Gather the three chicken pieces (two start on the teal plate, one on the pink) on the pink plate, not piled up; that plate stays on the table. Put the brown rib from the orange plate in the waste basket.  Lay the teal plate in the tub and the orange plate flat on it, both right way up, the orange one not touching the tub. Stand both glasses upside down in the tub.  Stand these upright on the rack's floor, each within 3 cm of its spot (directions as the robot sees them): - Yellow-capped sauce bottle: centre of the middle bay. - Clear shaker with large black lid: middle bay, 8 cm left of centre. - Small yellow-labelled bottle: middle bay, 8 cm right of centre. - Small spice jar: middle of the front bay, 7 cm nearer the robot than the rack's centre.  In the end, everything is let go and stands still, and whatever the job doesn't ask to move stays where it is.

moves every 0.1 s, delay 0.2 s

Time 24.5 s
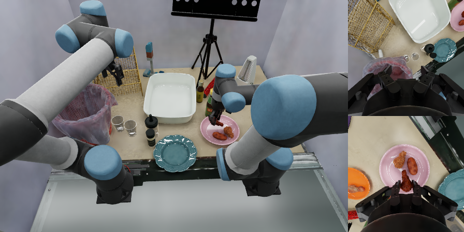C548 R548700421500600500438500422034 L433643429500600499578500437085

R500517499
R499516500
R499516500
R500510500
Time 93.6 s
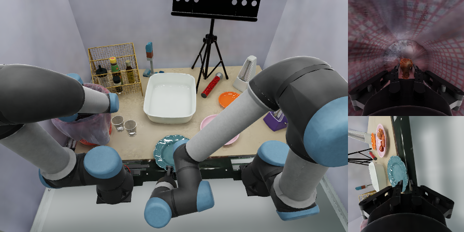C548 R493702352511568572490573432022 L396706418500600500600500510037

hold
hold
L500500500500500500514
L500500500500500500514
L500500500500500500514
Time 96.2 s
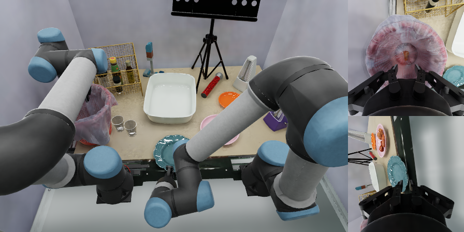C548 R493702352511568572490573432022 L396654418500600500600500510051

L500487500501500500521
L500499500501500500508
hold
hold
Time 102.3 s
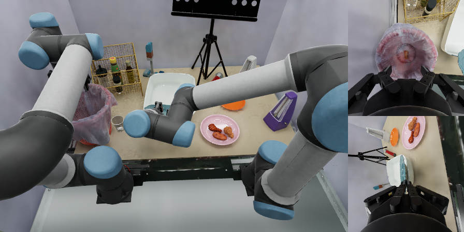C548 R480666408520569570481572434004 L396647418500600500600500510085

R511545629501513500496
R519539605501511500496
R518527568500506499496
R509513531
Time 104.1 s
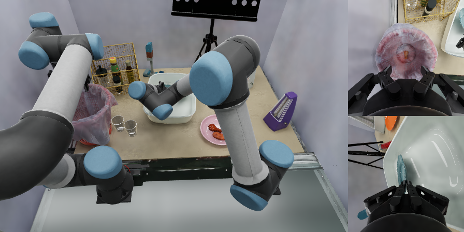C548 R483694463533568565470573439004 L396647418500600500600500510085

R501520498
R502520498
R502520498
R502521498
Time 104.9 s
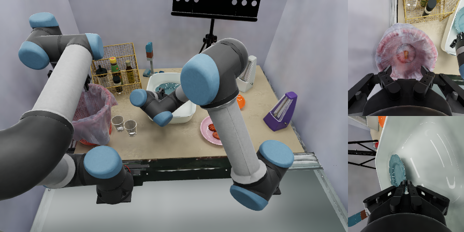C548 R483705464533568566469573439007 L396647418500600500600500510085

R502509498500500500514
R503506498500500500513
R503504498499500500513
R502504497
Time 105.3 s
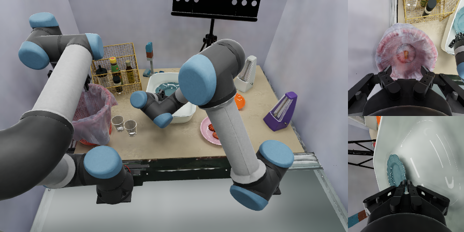C548 R483706464532568566469573440017 L396647418500600500600500510085

R502503498
R502502499
R501501499
hold
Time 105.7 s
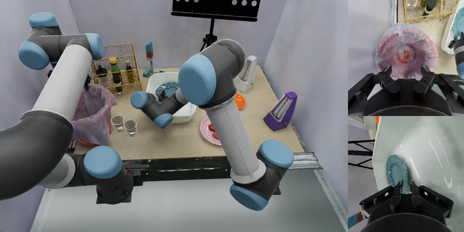C548 R484707463533568565469573439020 L396647418500600500600500510085

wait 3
R496493492493500503500
R492485483486500507500
R495471486488501506500
R501463495496501503500
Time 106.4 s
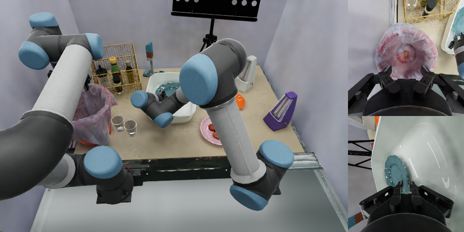C548 R483706460530575559467566433020 L396647418500600500600500510085

R519458502
R534457502
R546459501
R547461500
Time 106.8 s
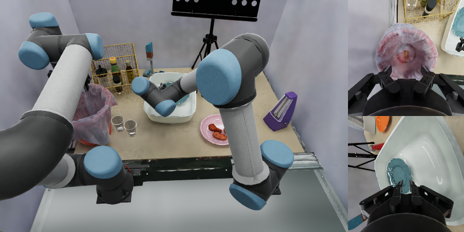C548 R488692458529578556465563431020 L396647418500600500600500510085

R548463500
R548462500
R549463500
R549463500
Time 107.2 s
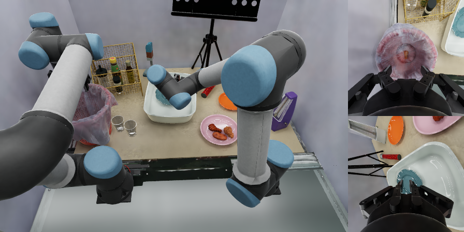C548 R505678458529578556465563431020 L396647418500600500600500510085

R549463500
R548463499
R549463499
R549464499
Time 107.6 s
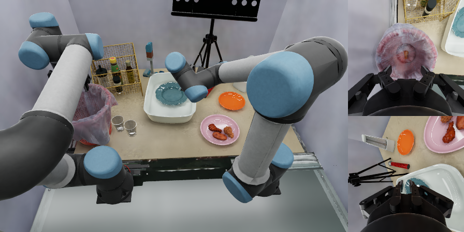C548 R523665458529578556465563431020 L396647418500600500600500510085

R545467500
R540471499
R523483500
R510493499
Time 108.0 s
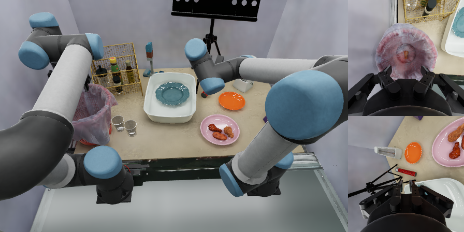C548 R540653458529578556465563431020 L396647418500600500600500510085

hold
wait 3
R501504501499501500500
R503516504499506500500
R506533507499512500500
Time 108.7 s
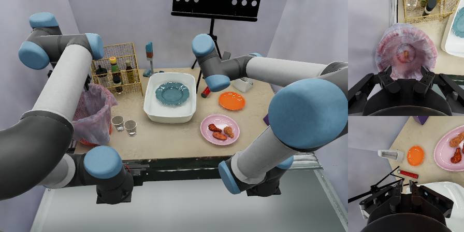C548 R542651458529578556465563431020 L396647418500600500600500510085

R510550509500518499500
R514562507500521498500
R517569504502524497500
R518570500503524496500
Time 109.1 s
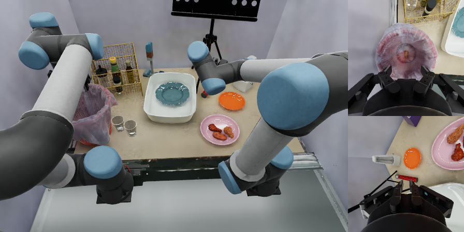C548 R546667461540578549452563439020 L396647418500600500600500510085

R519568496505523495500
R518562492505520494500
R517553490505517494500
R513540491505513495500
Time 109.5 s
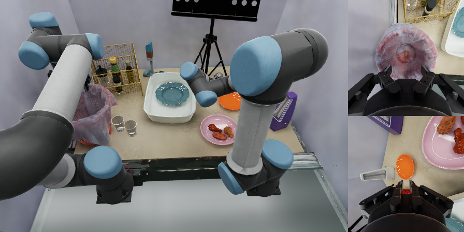C548 R553692460558572538441569458020 L396647418500600500600500510085

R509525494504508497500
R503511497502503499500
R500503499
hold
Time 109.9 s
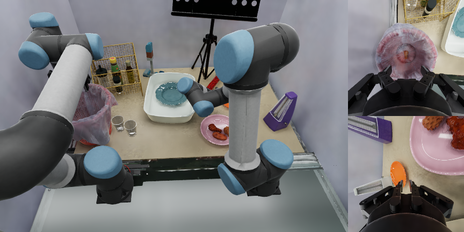C548 R557702457565568534440573469020 L396647418500600500600500510085

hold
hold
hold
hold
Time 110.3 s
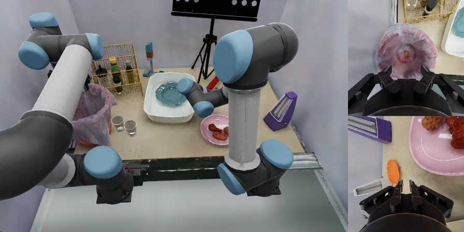C548 R557702457565568534440573468020 L396647418500600500600500510085

R509501508500503500500
R527501522500509500500
R535500528500512500500
R523500519500508500500
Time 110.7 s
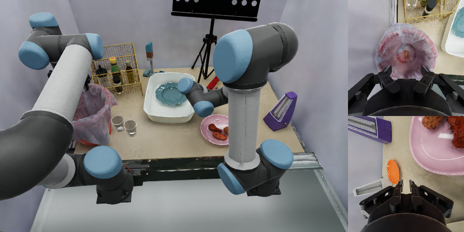C548 R560703460566568531439573471020 L396647418500600500600500510085

R507500507
R500500501
hold
hold
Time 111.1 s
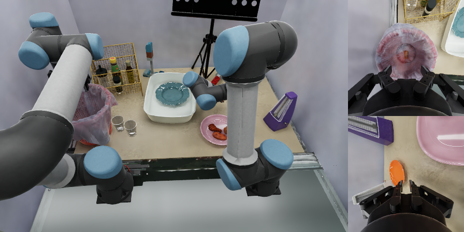C548 R566703464568568527437573475020 L396647418500600500600500510085

R506502502
R511505502
R515507502
R515508502
R512507501
R511509502
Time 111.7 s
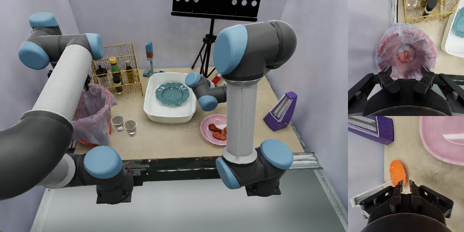C548 R570704466568568527437573475020 L396647418500600500600500510085

R510510502
R512512503
R509509502
R507508501
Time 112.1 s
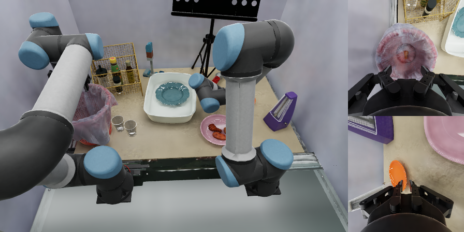C548 R574707467568568527437573475020 L396647418500600500600500510085

R505506501
R505505500
R503504500
R505502500
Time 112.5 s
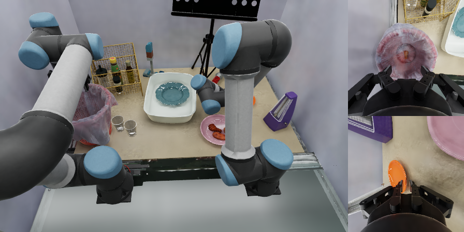C548 R576710468568568527437573475020 L396647418500600500600500510085

R507502502
R508501502
R507501502
R505500501
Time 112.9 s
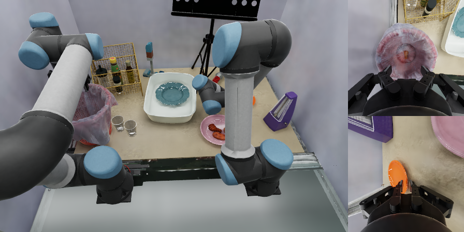C548 R578710468568568527437573475020 L396647418500600500600500510085

R504501501
R502501500500500500480
R501501499500500500480
R500501499500500500481
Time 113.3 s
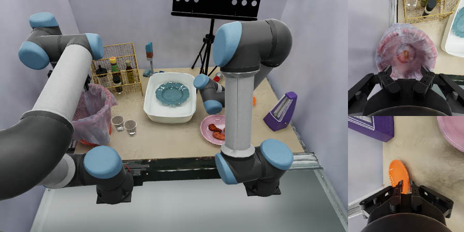C548 R579710469568568527437573475019 L396647418500600500600500510085

hold
hold
hold
hold
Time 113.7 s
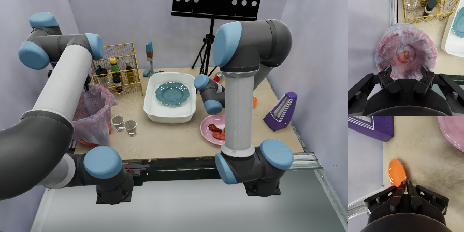C548 R579710469568568527437573475004 L396647418500600500600500510085

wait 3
R500484499
R500467499
R487454490500493500496
R475453480500487500497
R464455471500482500497
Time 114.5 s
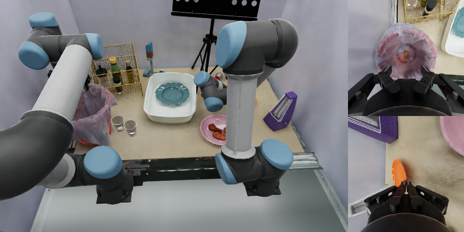C548 R579701468568568527437573474003 L396647418500600500600500510085

R462457469500481500497
R459459468501480500497
R459459468501479500497
R460459467501480500497
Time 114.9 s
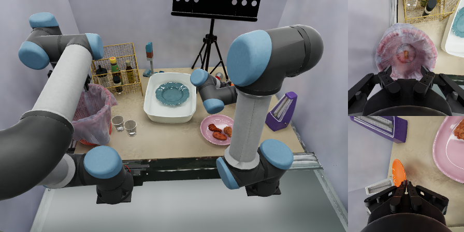C548 R565686456559568543445573459003 L396647418500600500600500510085

R460459467500480500497
R460459466500480500497
R459459467500479500497
R463463469500481500497
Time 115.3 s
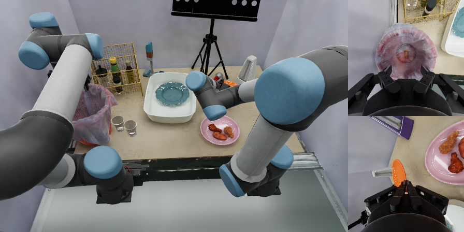C548 R550672444546568556457573447003 L396647418500600500600500510085

R466466472500483500497
R481479484501490500497
R492489494501496501497
R500497501
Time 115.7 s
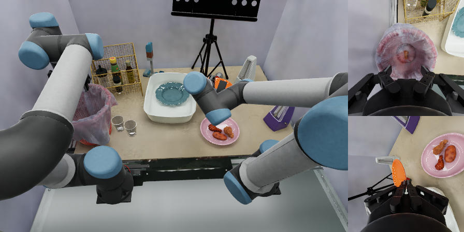C548 R538661434533568565470573439003 L396647418500600500600500510085

R499497500
R499496501
R500496501
R500497501
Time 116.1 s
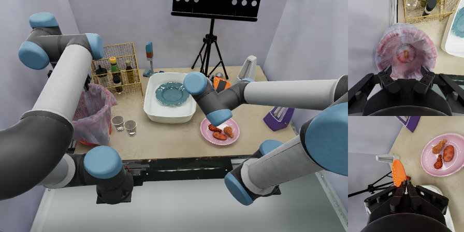C548 R538660434533569565469573439003 L396647418500600500600500510085

hold
hold
hold
hold
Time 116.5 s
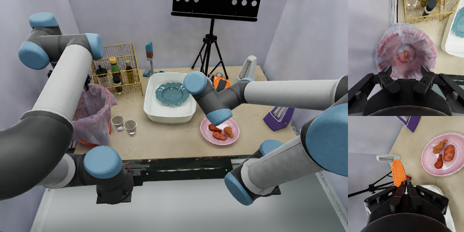C548 R538660434533568565469573439003 L396647418500600500600500510085

R497500503
R488501511
R475504522
R461509533
R449516540
R441525544
R435535544
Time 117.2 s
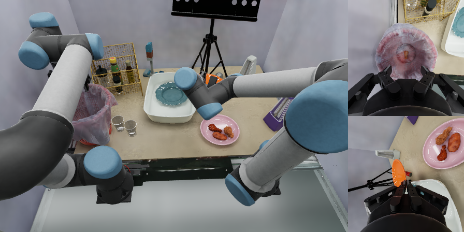C548 R525663445533568565469573439003 L396647418500600500600500510085

R434544542
R436551538
R442554531
R450552523
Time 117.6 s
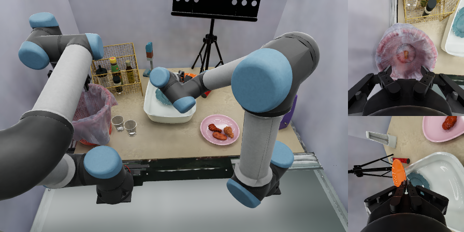C548 R502677461533568565469573439003 L396647418500600500600500510085

R462543516
R476529509
R490514504
R497504500
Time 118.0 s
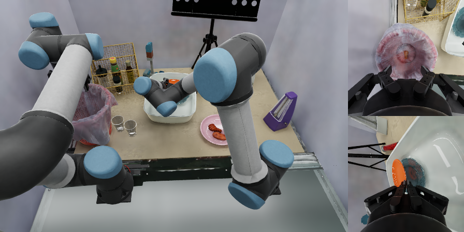C548 R487693468533568565469573439003 L396647418500600500600500510085

hold
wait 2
R500507500
R500513500
R500518499
